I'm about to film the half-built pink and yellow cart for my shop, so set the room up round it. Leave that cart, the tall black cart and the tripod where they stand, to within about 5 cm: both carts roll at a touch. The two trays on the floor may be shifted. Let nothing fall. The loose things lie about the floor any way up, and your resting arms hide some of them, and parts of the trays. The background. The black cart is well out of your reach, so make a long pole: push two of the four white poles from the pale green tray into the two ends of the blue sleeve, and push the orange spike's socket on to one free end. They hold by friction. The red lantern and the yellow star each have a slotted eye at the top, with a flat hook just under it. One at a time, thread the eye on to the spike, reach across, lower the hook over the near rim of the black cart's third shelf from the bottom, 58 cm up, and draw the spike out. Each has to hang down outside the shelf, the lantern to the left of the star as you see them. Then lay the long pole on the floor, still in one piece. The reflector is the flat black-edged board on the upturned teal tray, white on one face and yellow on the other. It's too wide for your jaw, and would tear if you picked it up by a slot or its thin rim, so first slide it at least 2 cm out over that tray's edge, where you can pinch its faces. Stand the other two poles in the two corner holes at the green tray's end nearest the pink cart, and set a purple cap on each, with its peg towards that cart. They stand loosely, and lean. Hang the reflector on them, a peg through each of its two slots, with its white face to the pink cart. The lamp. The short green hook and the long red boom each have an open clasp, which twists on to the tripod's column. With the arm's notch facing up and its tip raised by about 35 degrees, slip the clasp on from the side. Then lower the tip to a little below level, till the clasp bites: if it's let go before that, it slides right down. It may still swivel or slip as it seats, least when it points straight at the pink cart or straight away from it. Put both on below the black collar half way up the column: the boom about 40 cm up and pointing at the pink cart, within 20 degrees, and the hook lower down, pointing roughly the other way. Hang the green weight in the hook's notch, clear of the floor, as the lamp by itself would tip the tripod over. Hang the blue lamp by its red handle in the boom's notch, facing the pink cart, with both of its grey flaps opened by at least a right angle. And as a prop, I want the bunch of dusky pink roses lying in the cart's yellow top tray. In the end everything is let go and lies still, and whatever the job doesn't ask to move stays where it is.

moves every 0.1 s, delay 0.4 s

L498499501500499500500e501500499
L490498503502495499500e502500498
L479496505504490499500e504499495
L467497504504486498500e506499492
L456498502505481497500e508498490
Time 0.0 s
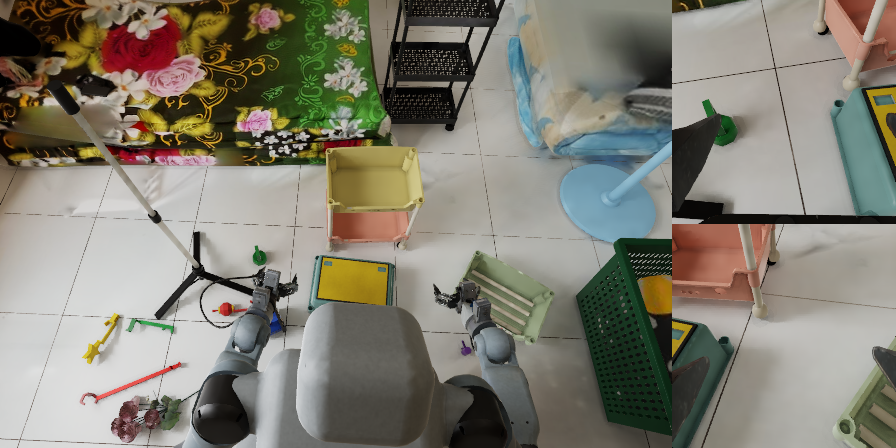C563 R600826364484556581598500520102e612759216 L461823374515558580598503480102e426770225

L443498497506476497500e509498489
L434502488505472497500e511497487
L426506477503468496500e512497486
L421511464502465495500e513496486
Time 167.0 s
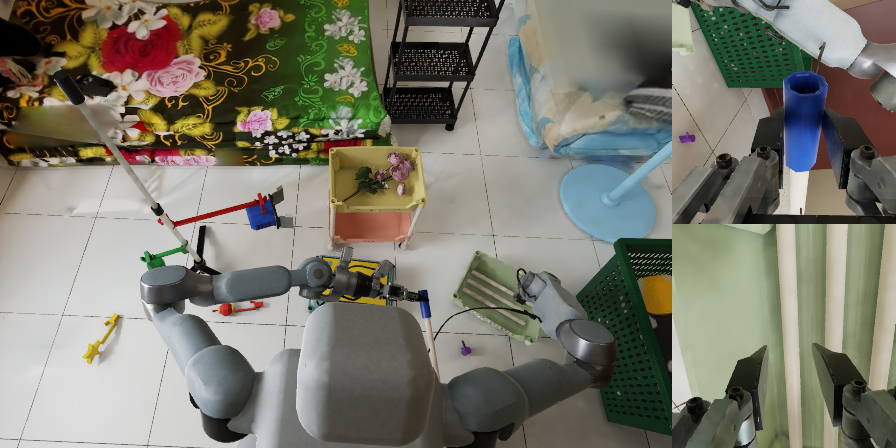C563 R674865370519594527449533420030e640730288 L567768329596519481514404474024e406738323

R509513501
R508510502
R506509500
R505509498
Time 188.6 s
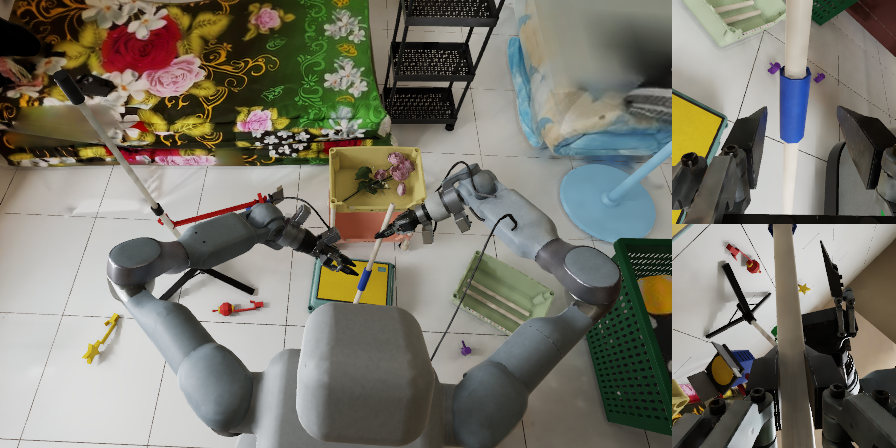C563 R534766377418554479478437425015e631693315 L522788359580552471509441420046e398709326

L498498500
Re498495502
Re498495502
hold
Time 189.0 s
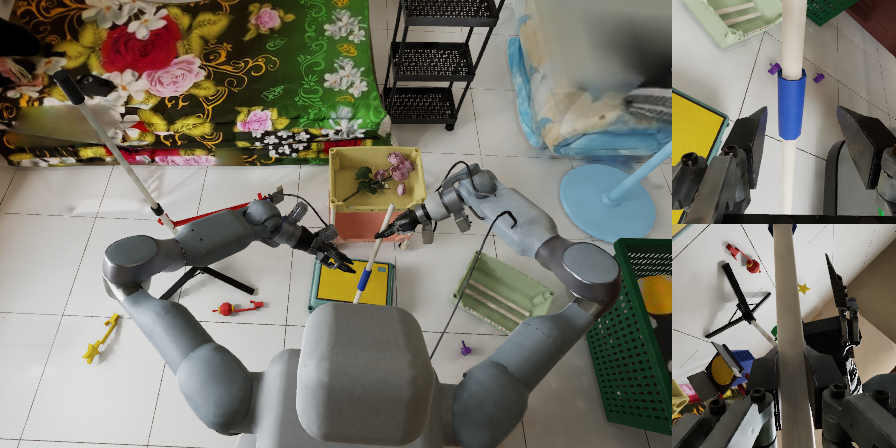C563 R534766377419554479478437425015e630691315 L520786360580552471509442419046e398707326

hold
hold
hold
L498505500501500501500e500501500
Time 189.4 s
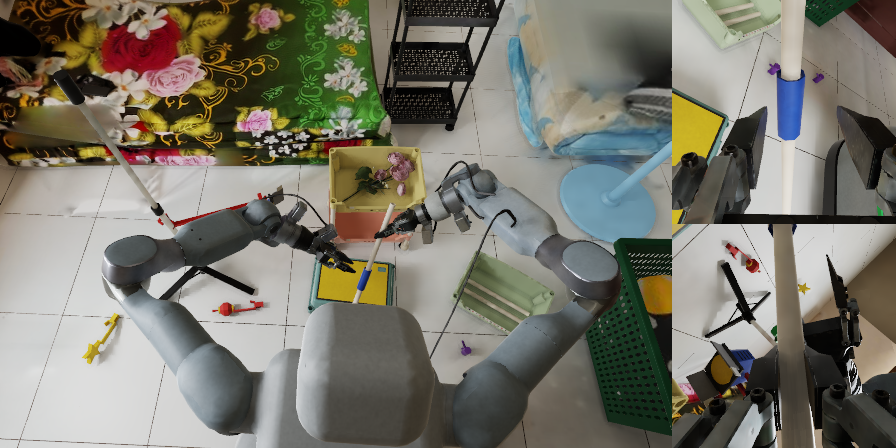C563 R534766377419554479478437425015e629690315 L520786360580552471509441419046e398707326

L494521498503501504500e501504500
L488543496507502508500e502508501
L482563492510504510500e503513501
L477576488512506512500e504518501
L472584484513508513500e505521500
L469585481514510513500e505523500
L469583477515512512500e505524499
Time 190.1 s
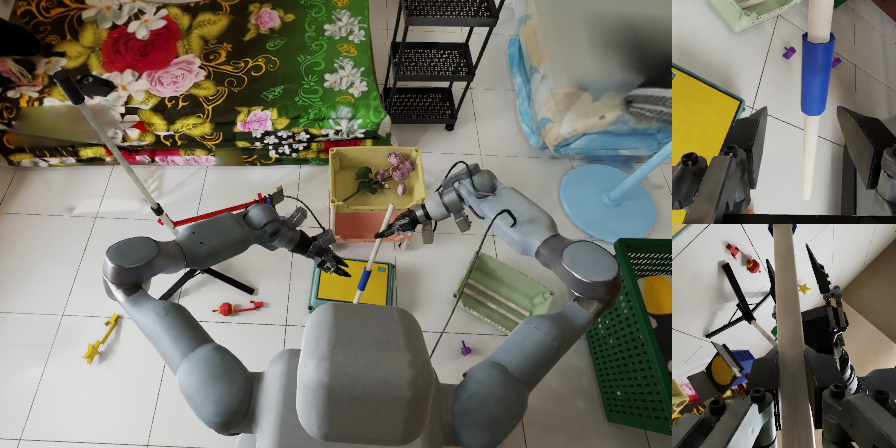C563 R534766377419554479478437425015e629690315 L514804359572564475511453412046e398711326

L471578474515513510500e505524497
L474572470514515507500e505524496
L478563467513516505500e505524496
L482554466511515504500e505522495
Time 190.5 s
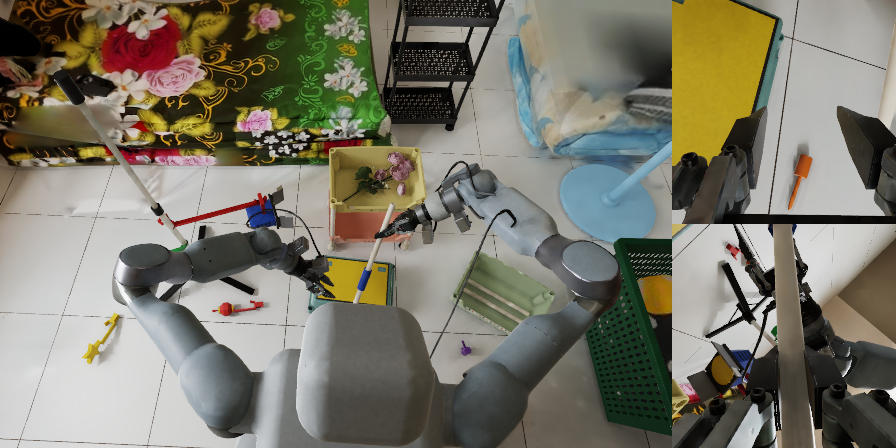C563 R534766377419554479478437425015e629690315 L503833353558579481505473404046e400718326

L488543467509514502500e504519495
L492533470508512500500e503516495
L495524477505509499500e502512496
L497514484502506500500e502508498
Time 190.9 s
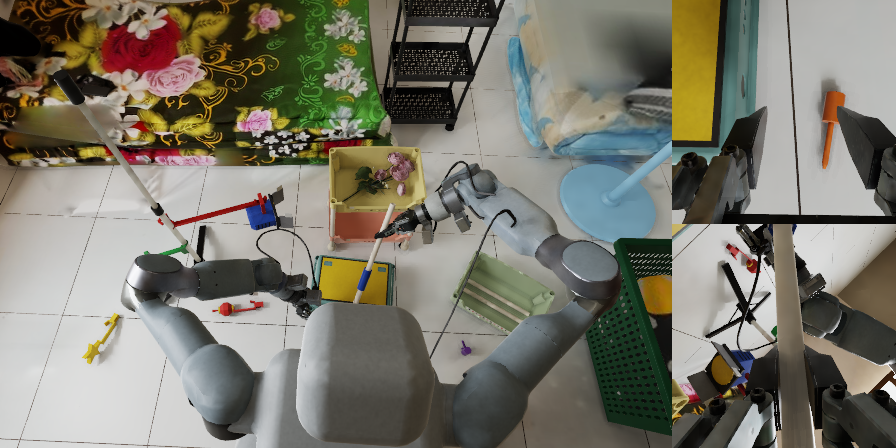C563 R534766377419554479478437425015e629690315 L494858342547587486485493401046e401726324

L499506495e501503499
hold
hold
hold
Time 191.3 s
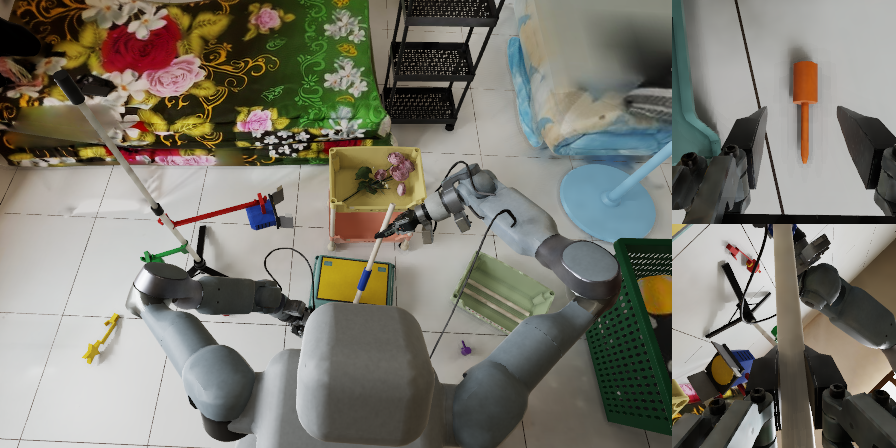C563 R534766377419554479478437425015e629690315 L492868332545588486471500404046e402731323

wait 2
L507512499
L512522496
L513524493
L508520496
L505512499
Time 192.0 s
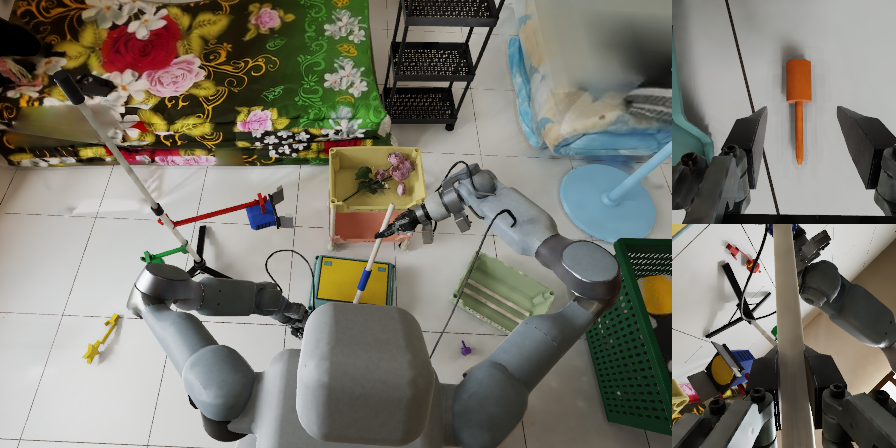C563 R534766377419554479478437425015e629690315 L493870333545588487471501404046e404733323

L505509499
L505509499
L506509499
L504508500
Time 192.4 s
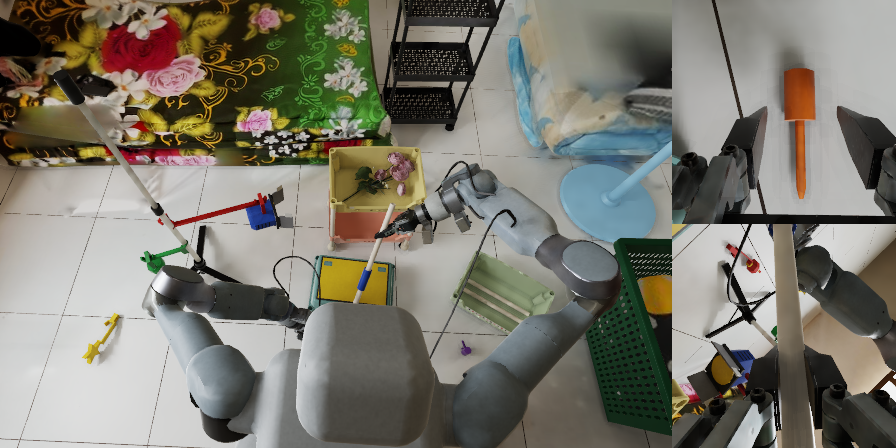C563 R534766377419554479478437425015e629690315 L497878330545588487470501405046e409739324

L504506500
L504506499
L504506499
L503505499
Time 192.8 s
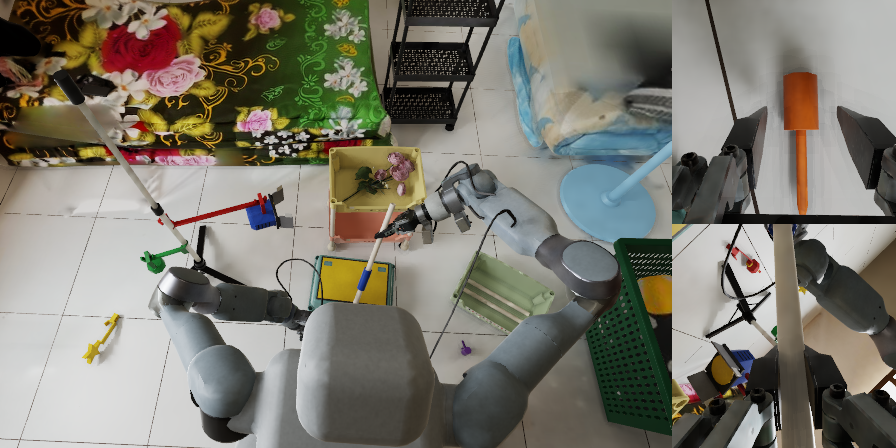C563 R534766377419554479478437425015e629690315 L499881330545588487470501405046e412742324

L502503500500499500460
L501501501500499500460
L501499500500500500464
L501499500500500500478
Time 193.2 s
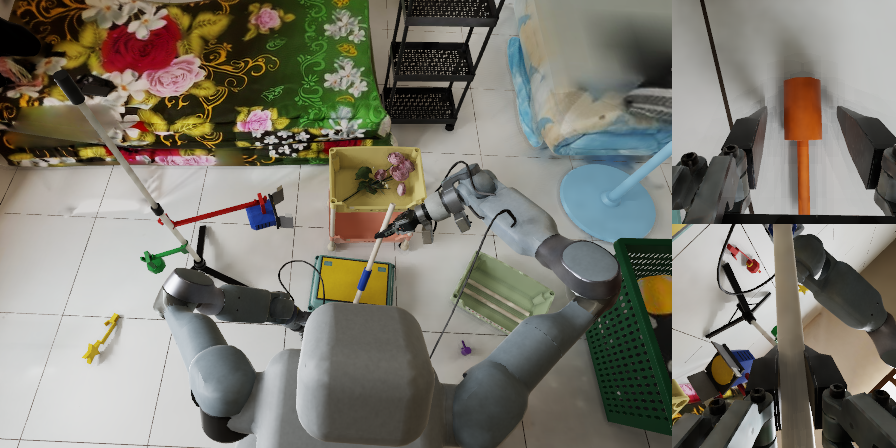C563 R534766377419554479478437425015e629690315 L500883329545588487470501405046e413743324

L501499500500500500478
L500499500500500500478
hold
hold
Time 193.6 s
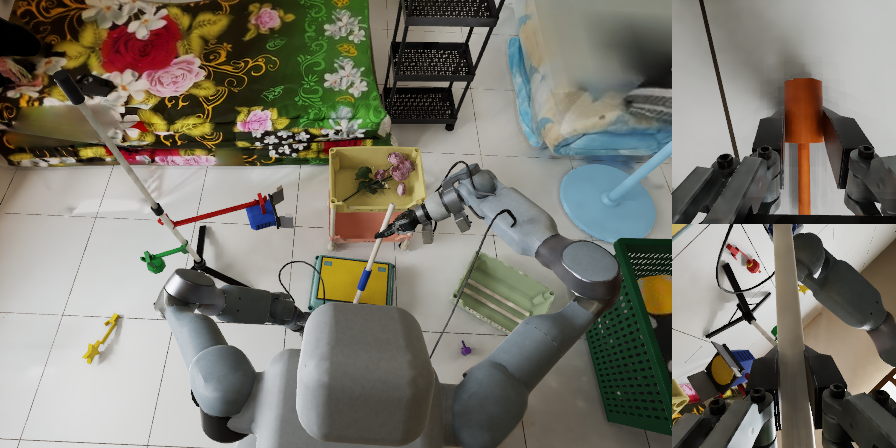C563 R534766377419554479478437425015e630690314 L500884329545588487471501404023e412743324

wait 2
R502496497497504504490 L501485500
R505492494494507507490 L500470500
R507494492494507507490 L501468500
R505495491493507508490 L500467496498498497490
R504492490493508509490 L497464493497496495490
R505495491494507507490e510499486 L495468495497496496490
R505494490494507508490e509498486 L495469494496495494490
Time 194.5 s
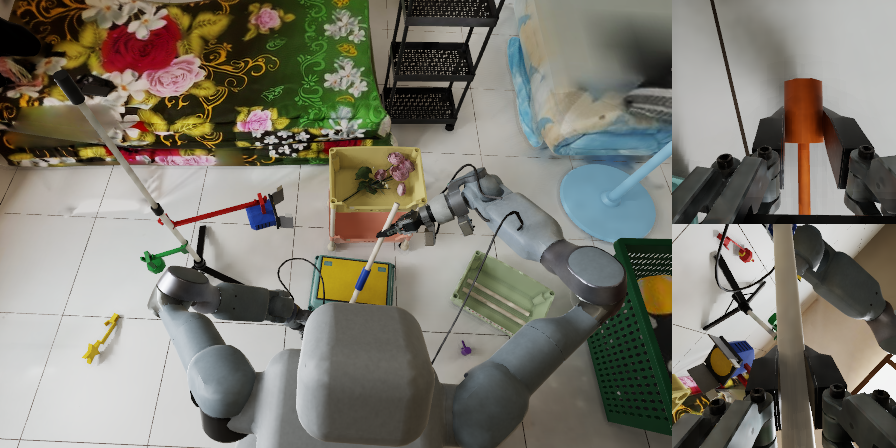C563 R536763376413546483477431431015e634692311 L500874330545588487471501404023e407738323

R506493490493508508490 L492466492494492491490
R507494491493507507490 L488472492494492492490
R505494491493507508490 L489472492495492492490
R505493490493508509490 L490467492494492491490
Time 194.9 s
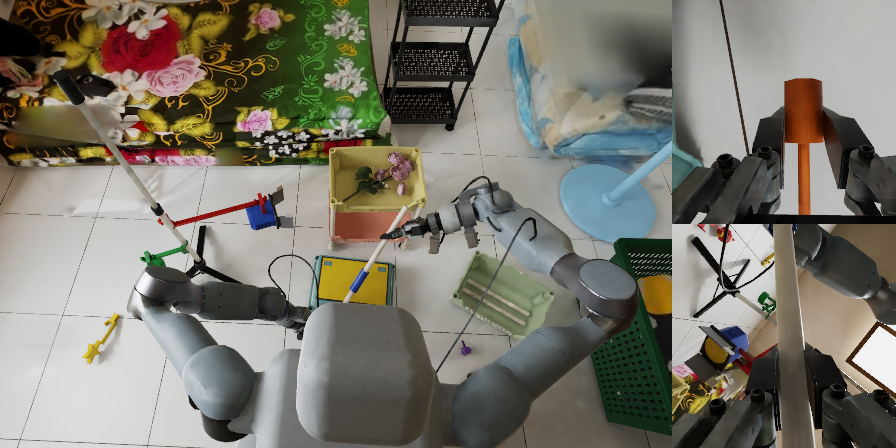C563 R538760374406534490479423440015e638694304 L497861327553584487478498402023e398731319

R505495490494507508490 L488472492494492493490
R504494490494507508490 L489471494495492492490
R505493491493508509490e508500483 L489468491494491490490
R505494491493507508490e507499485 L488473492494492492490
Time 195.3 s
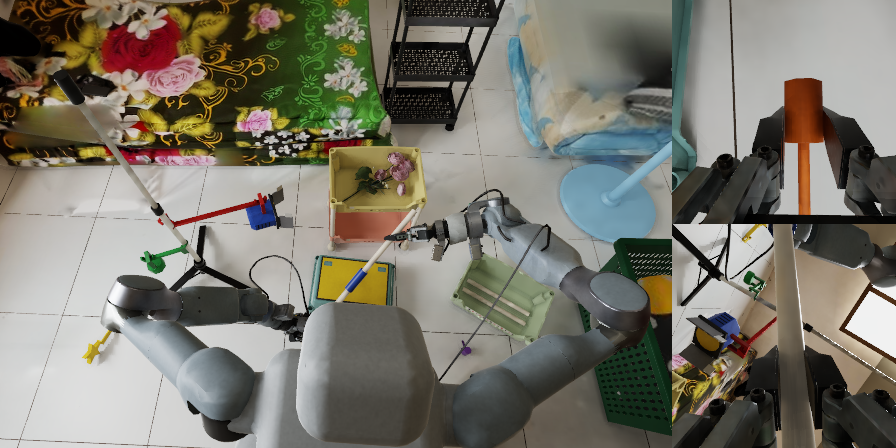C563 R541757371403522498482415450015e642695298 L492850324563576487490491401023e389724310

R505494490493507507490 L489472491494493493490
R505491491493508509490 L488468491494492491490
R505493491494507508490 L488472493495492492490
R501499493497503504490 L488473493494492493490
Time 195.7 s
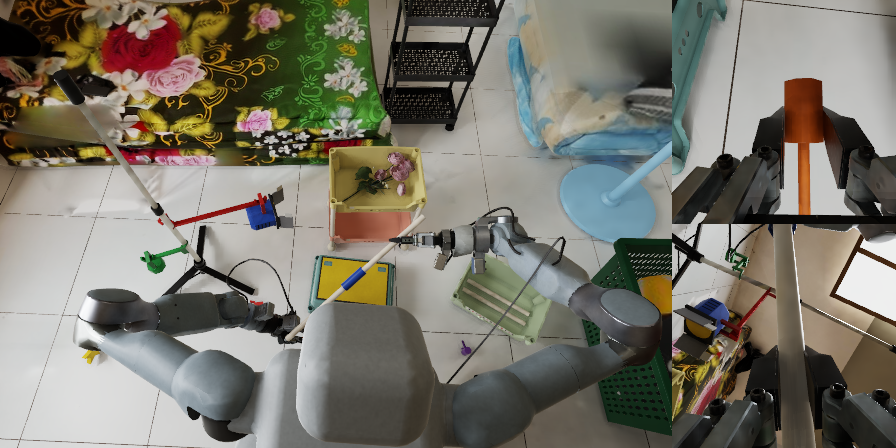C563 R544754369401511507487410459015e645696290 L487839321573567489500484401023e381718300

R499500496 L488468490493491491490
R499500498 L488473492495492492490
L488474491495492492490
L488469489493492491490
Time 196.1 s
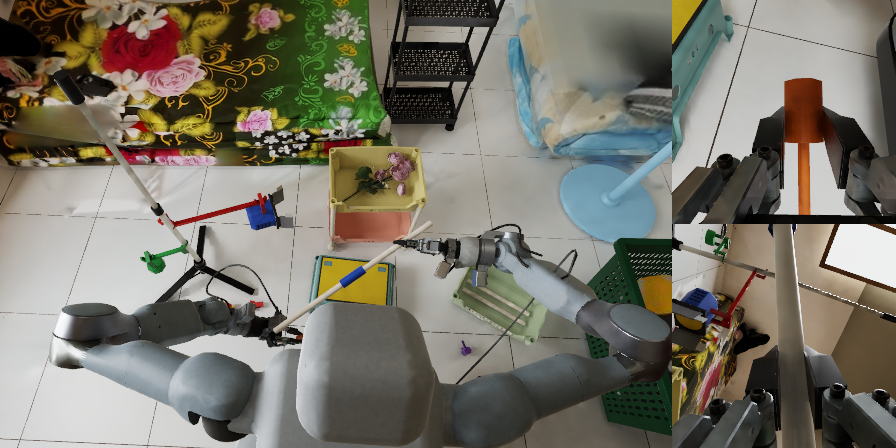C563 R546752367401504514491407465015e647697285 L483829319580559492508477403023e377712291

L487474489494493493490
L488473491494492493490
Re499495503 L487469490493491491490
Re499494503 L487474490494492492490
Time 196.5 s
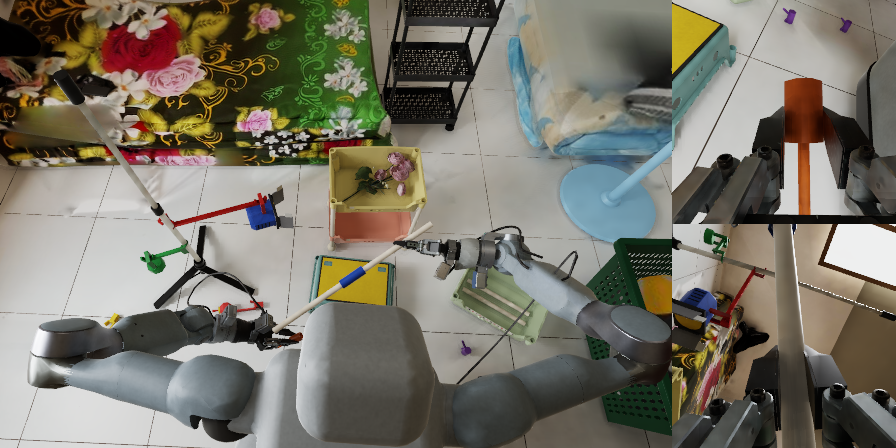C563 R546752367401504514491407465015e647697285 L478817316588548499516468407023e374706281

L488474490494492492490
L488472490494492492490
L488475490494493493490
L494486494497496496490
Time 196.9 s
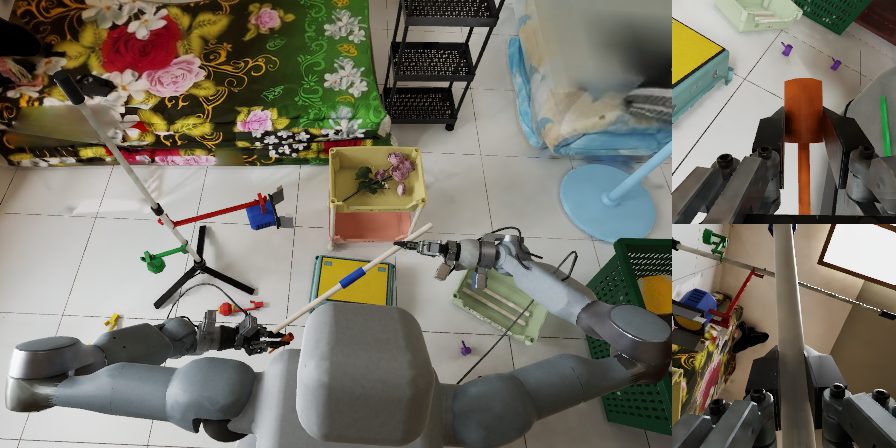C563 R546752366401504514492406466015e647696285 L473806313592538506523458412023e372700271

L496488495498497497490
L495486495497496496490
L494487494497496496490
L495490495497497497490
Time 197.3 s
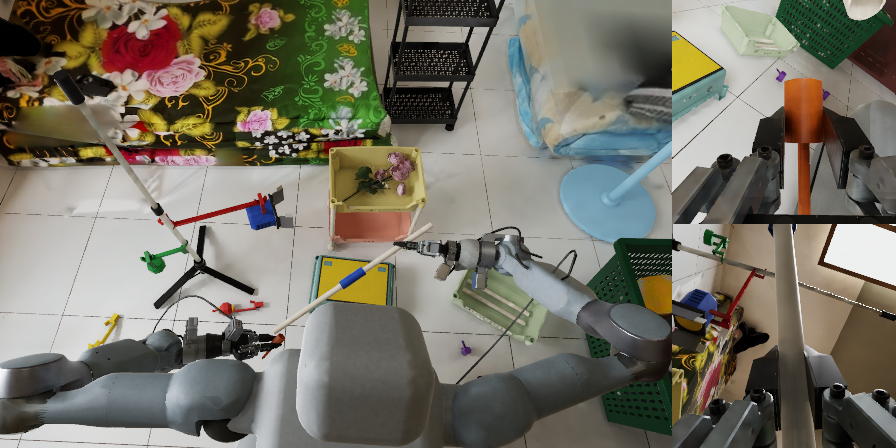C563 R546752366401504514492406466015e647696286 L469796310595530513527450418023e372694264

L496491496498498497490
L497493497498498498490
L497494497498498498490
L497493496498498498490
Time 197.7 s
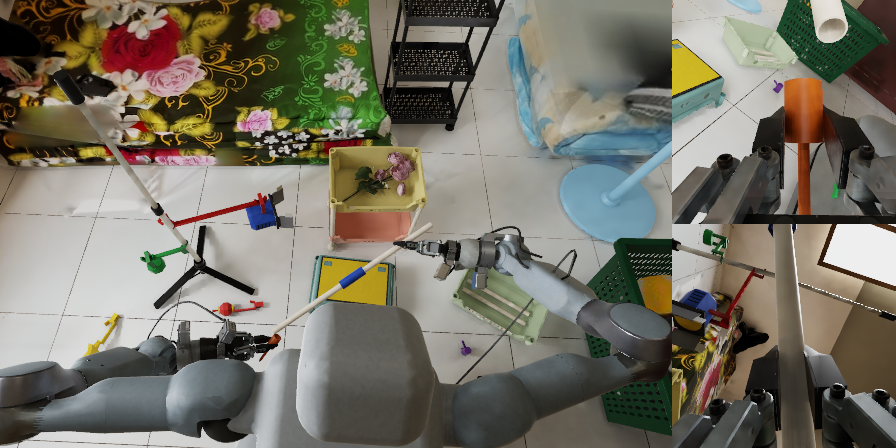C563 R546752366401504514492406466015e647696286 L467792309595526516528446421023e372692260

Re499495503 L497493496498498498490
Re499495503 L498495497
L500498498
hold
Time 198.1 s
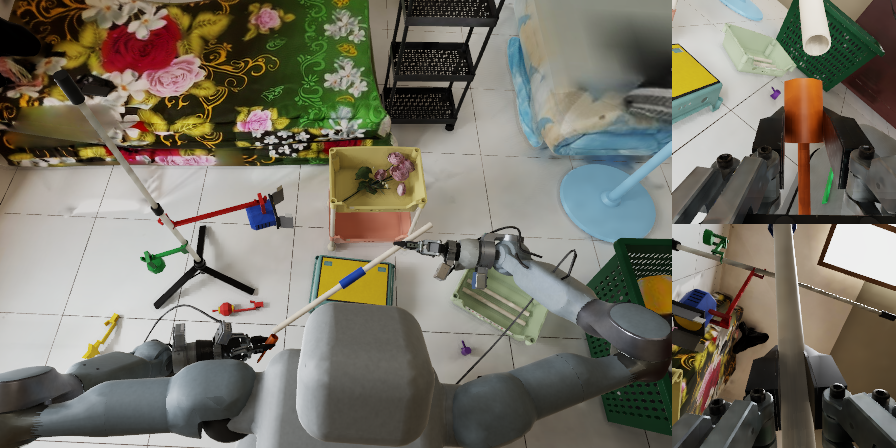C563 R546752366401503514492406466015e647695286 L465788308595524518529443423023e372690258

hold
hold
hold
L501497499
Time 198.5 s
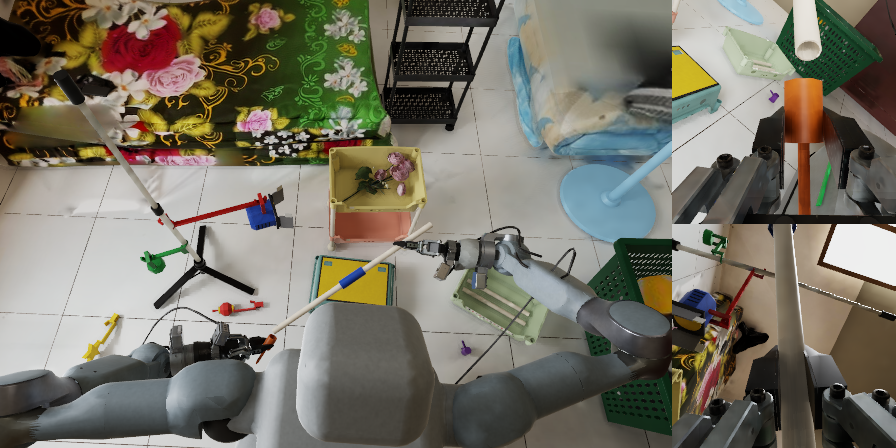C563 R546752366401504514492406466015e647695287 L465788307595523519529443423023e372689257

L502495500500499499490
L503494502
L503494504
L502496505
L500495506
L498495505
L496494504
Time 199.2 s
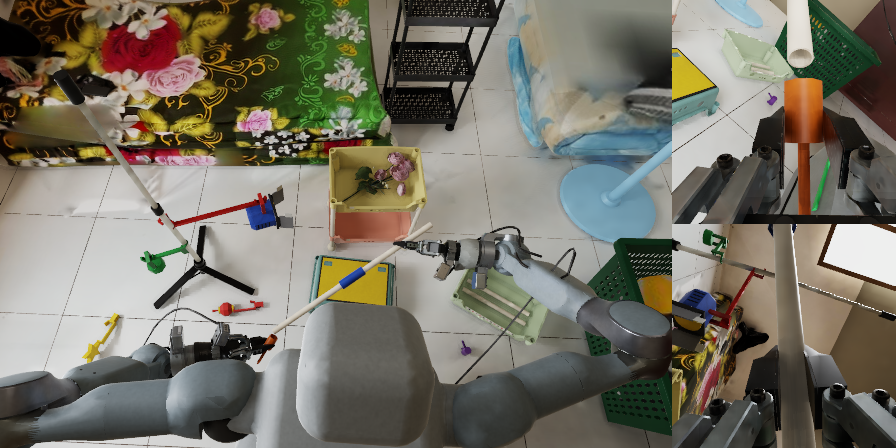C563 R546752366401504514492406466015e647695287 L466786307596522519529442424023e372689256

L496494504
L497495504499504505490
L499497503497508510490
L500495506498509512490
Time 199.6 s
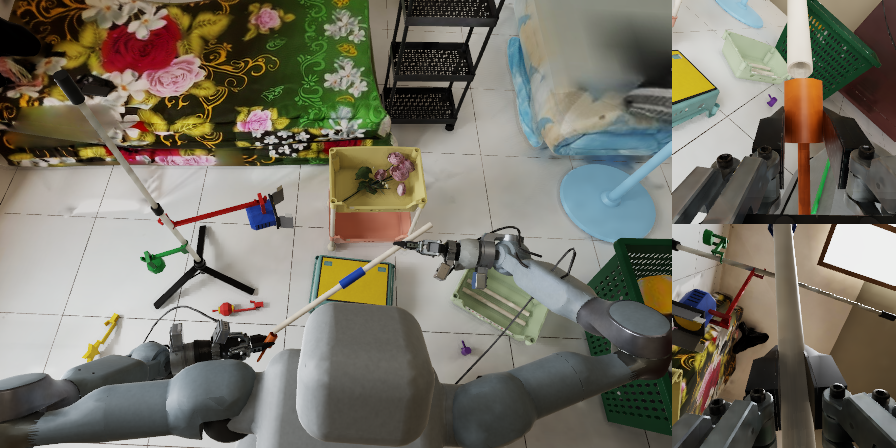C563 R546752366401504514492406466015e647695287 L465784308595522520529442424023e373688254

L500494506498509512490
L501494505498510512490
L501495505498510512490
L502495505497510511490
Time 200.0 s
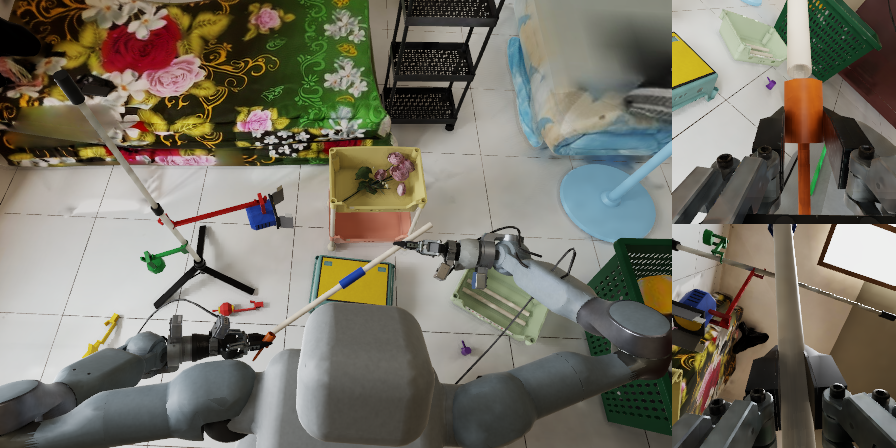C563 R546752366401504514492406466015e647695287 L464784308594534510529441425023e374686250

L501496505497510511490
L504496506499508509490
L507496506500505506490
L508497505500502502490
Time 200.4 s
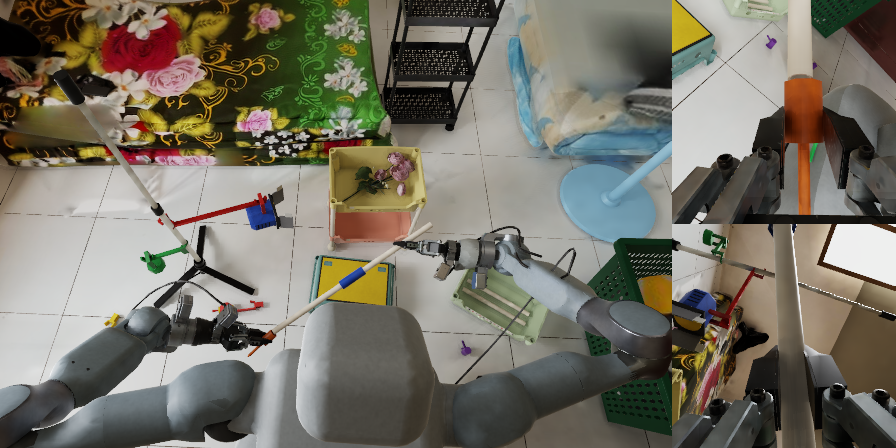C563 R546752366401504514492406466015e647695287 L464783309587550495529441425023e374685248

L508498505
L506499504
L506498504
L507497506
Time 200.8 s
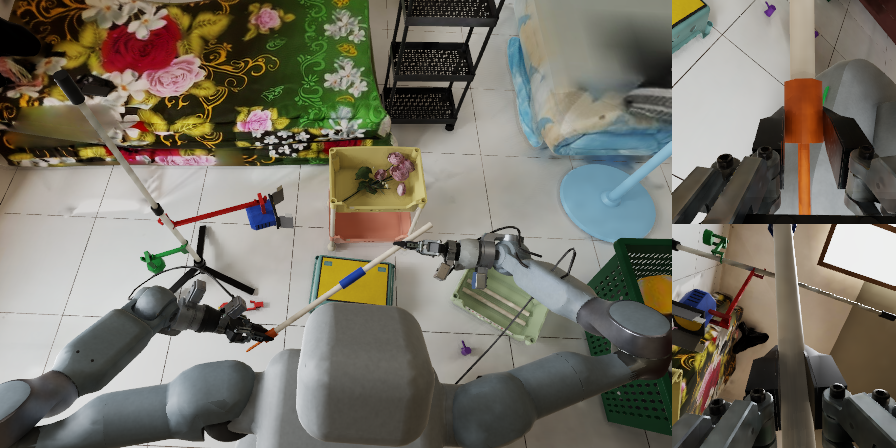C563 R546752366401504514492406466015e647695287 L466782310581557487529442424023e373687250

L508496506
L508495506
L508496506
L507496506
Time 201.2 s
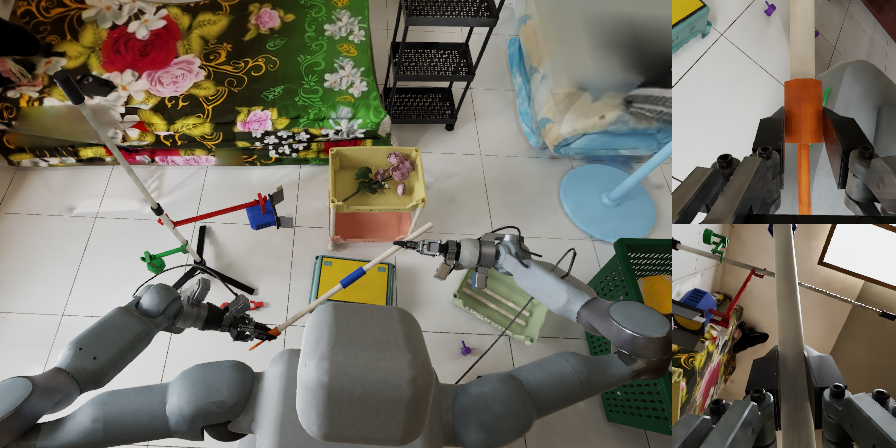C563 R546752367401504514492407465015e647695287 L467782311581557487529441424023e373688252

L507496505
L508496505
L508496505
L508496506
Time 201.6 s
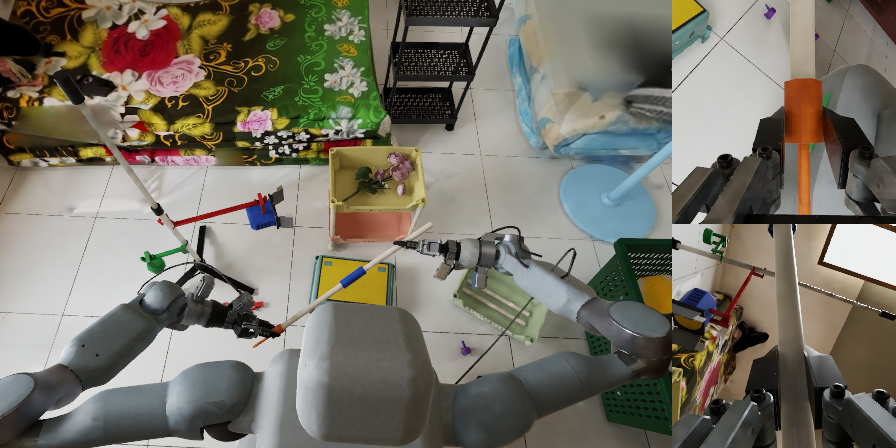C563 R546752367401504514492407465015e647695286 L470781313581557487529441424023e373689253

L509495507
L509494506
R498500498 L508494505
R497501497 L506494504
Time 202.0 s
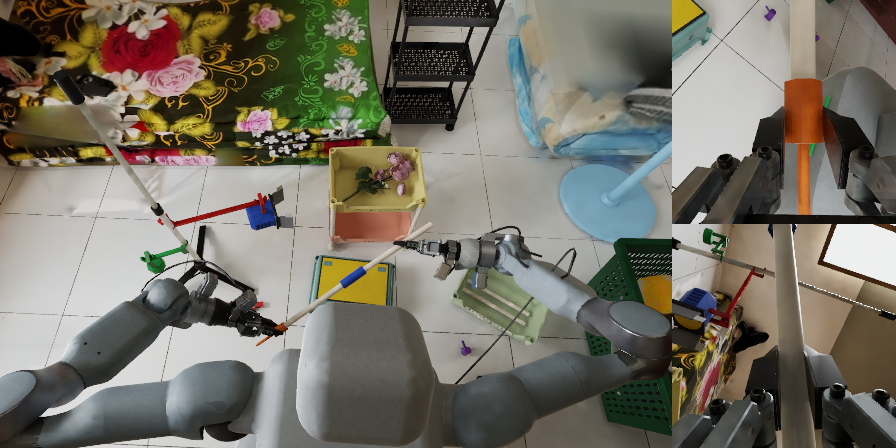C563 R546752367401504515491407465015e647695286 L471781314580558487530441425023e372690254

R497501496 L506494504
R496501496 L506494503
R496501496 L506494503
R496501496 L505494503
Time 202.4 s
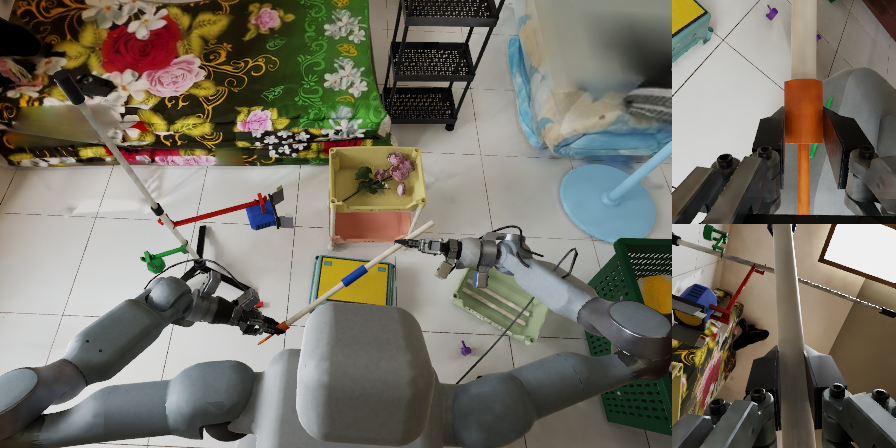C563 R547751368401504515491407465015e647695286 L472782314580558486530441425023e372690255

R496501496 L505494503
R496501496 L505494503
R498501498 L503497502501500499490
R500500500500500500490 L500500500500500500490
L501500500500500500524
L501499501500500500524
L501499501500500500521
L500499501501500500507
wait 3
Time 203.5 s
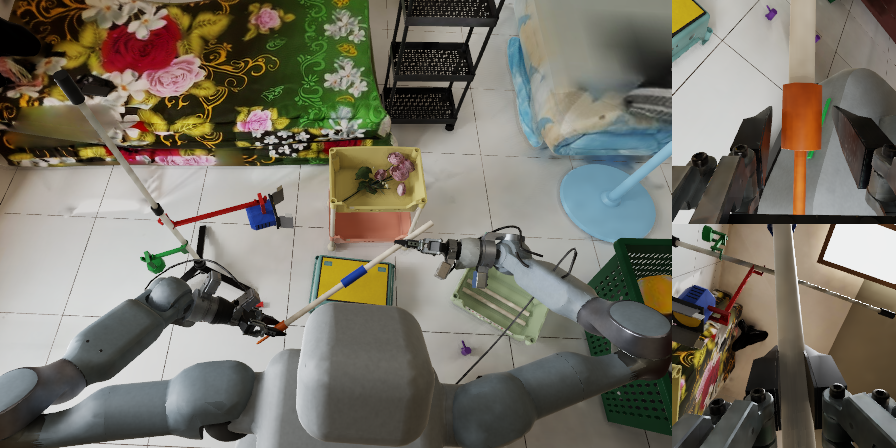C563 R546751367401503515492407465015e647694286 L472782314580558486530441425045e372690255

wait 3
L491489504
L482478506501501499500
L478476509
L485486508
L488489505
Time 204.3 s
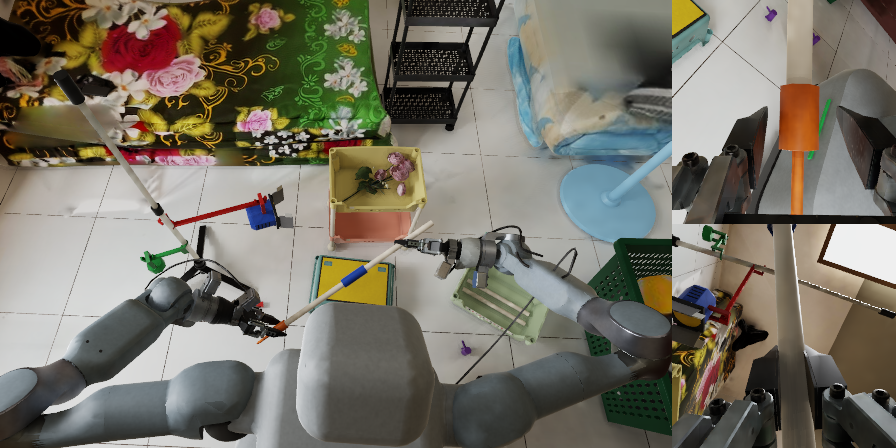C563 R546751367401503515492407465015e647694286 L472780314581558486529441425046e373690254

L488488502
L487488504
L489490504
L491493503
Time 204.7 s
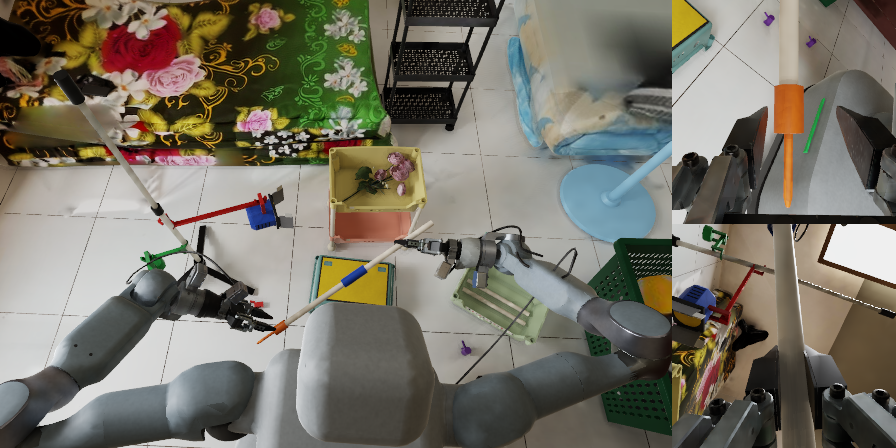C563 R546751367401503515492407465015e647695286 L466772316581557486528441424046e373688250

L493494502e502492498
L494495502e502491498
L494495501
L493495501
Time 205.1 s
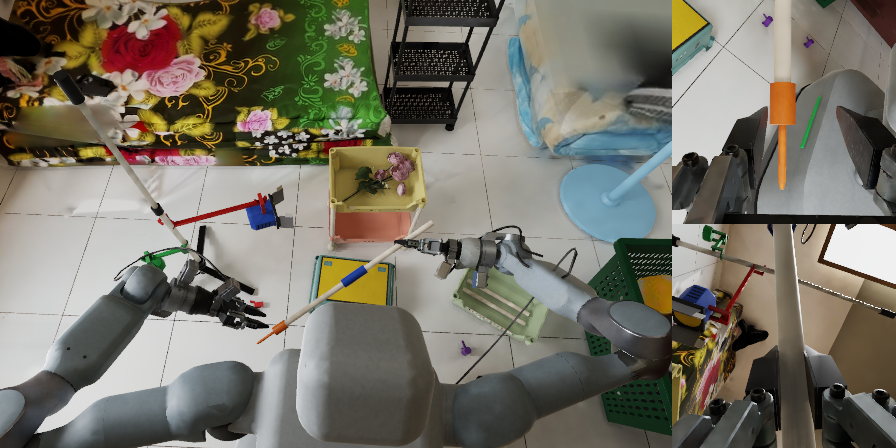C563 R546751367401503515492407465015e647695286 L462768317581557486528442424046e374687247

L494495501
L496497501
L498499501
hold
